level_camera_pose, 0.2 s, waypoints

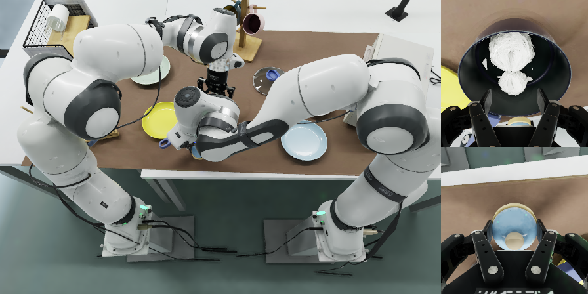R -90 873 413, 0 100 0, -99 0 12, 65. L -38 819 583, -12 94 -31, 93 0 -37, 66. Camera 930, -1 90 44, 100 1 0
R477718353500600500401500512065 L491705396488594469593500463066

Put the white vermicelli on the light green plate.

R484716355500600500401500515024 L490710394488594469593500463066
